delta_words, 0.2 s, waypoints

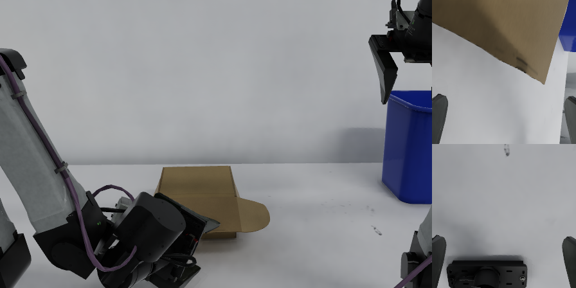R 353 149 660, 1 89 45, 100 0 -2, 87. L -26 386 536, 39 31 87, 39 -91 15, 87. Camera 464, 0 35 94, 100 0 0

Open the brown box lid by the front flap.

L right 9 up 19 away 6 tipaway 2 ccw 3 tipright 8
